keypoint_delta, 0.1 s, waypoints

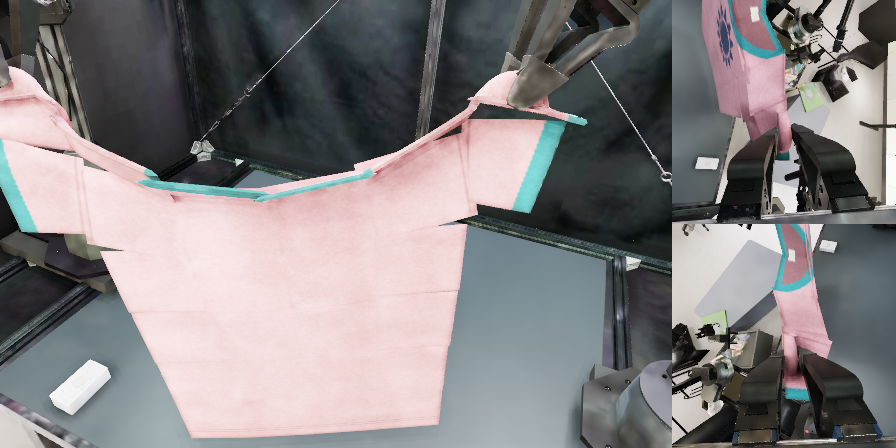R 122 107 309, -59 78 -19, 2 25 97, 11. L -235 114 340, 49 72 -49, -13 -50 -86, 11. Camera 588, 1 57 82, 100 -2 0

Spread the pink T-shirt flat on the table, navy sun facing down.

R499501499500503511500498489 L501500500502505510499494490
